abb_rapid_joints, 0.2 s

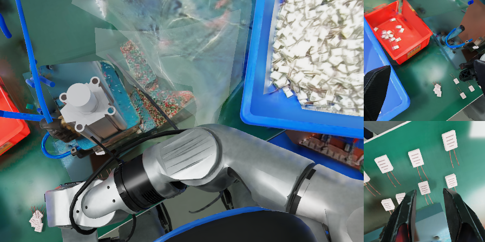R joints -79 25 95 39 -14 18 63, 154 164 20, 7 10 -99, 21 97 11, 26. L joints 23 41 73 -48 -17 74 -81, 161 285 205, 75 -30 -59, -34 -94 4, 82. Camera 103 12 747, 17 -6 -98, -34 -94 0
T_ROB_R: MoveAbsJ [-78.5,25.0,95.0,38.9,-13.8,17.7,62.6], vmax, fine, tool0;
T_ROB_R: g_MoveTo 25.6;
T_ROB_L: MoveAbsJ [23.1,40.5,72.7,-48.4,-16.9,73.6,-81.2], vmax, fine, tool0;
T_ROB_L: g_MoveTo 82.2;

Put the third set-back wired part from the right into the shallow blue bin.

T_ROB_R: MoveAbsJ [-77.1,26.2,96.5,41.9,-13.8,16.1,61.7], vmax, fine, tool0;
T_ROB_R: g_MoveTo 25.2;
